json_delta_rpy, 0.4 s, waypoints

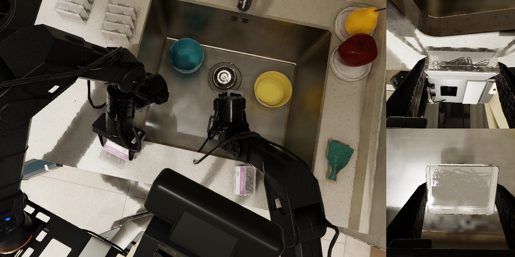R 421 12 76, 38 12 -92, 29 -96 0, 66. L 206 218 231, -57 -2 -82, 2 -100 0, 67. Camera 241 33 903, 14 7 -99, 45 -89 0

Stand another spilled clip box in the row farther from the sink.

{"right": {"position": {"x": -0.2, "y": 0.2, "z": 0.0}, "grip": 0.58}, "left": {"position": {"x": 8.8, "y": 0.7, "z": 61.0}, "rotation": {"roll": -0.1, "pitch": -0.1, "yaw": 0.4}, "grip": 0.58}}
